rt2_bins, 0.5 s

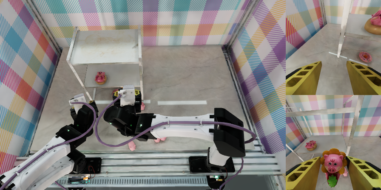R 257 71 245, 97 9 -22, 8 -100 -3, 57. L 257 287 132, 84 31 -45, 35 -94 0, 56. Camera -107 1 854, 50 1 -87, -1 -100 -1

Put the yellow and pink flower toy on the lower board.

0 169 133 117 129 126 124 181 128 128 128 128 128 128 103
